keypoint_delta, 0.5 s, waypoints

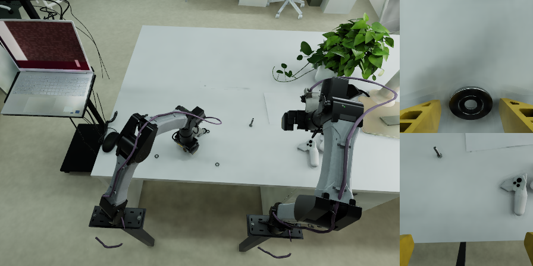R 360 621 447, 4 88 47, 100 -1 -6, 94. L -54 923 523, -2 100 -1, 77 0 -64, 51. Camera 935, 1 83 55, 100 -1 0

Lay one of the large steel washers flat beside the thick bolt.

L500505500482500511513500486
